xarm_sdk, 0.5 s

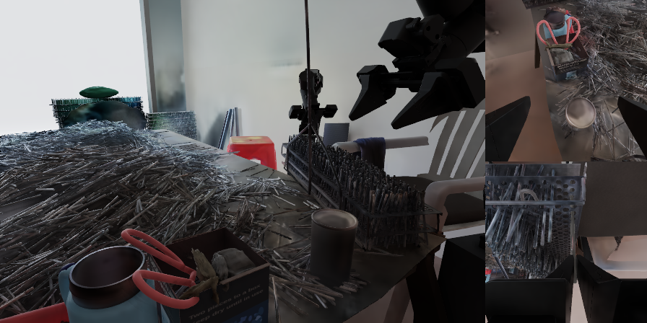R 91 -197 168, 7 69 -72, -99 11 0, 1. L 351 446 283, 75 2 -66, 2 -100 0, 86. Camera 641 804 332, -24 -93 -27, -97 25 0
right.set_servo_cartesian([91.1, -196.9, 167.6, 179.7, 43.9, -96.5])
right.set_gripper_position(9)
left.set_servo_cartesian([350.6, 446.1, 282.8, -179.9, -48.7, 1.2])
left.set_gripper_position(850)

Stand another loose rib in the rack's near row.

right.set_servo_cartesian([90.7, -197.7, 128.9, 179.7, 44.0, -96.4])
right.set_gripper_position(0)
left.set_servo_cartesian([350.6, 446.1, 282.9, -179.9, -48.7, 1.2])
